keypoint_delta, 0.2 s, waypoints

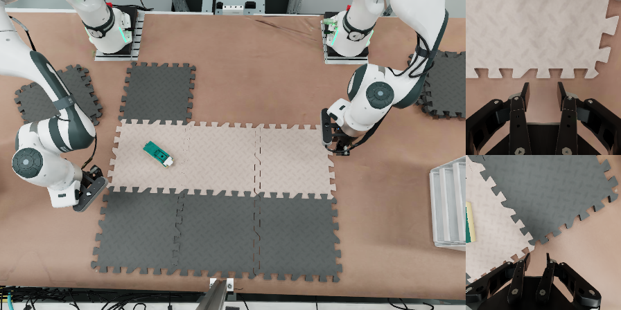R -499 968 210, -4 100 4, -59 1 -81, 41. L 369 967 366, 2 100 -1, 3 1 100, 42. Camera 1041, -1 95 32, 100 1 0

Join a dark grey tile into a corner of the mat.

R477490541519503478473497518 L500500501500500498500499498
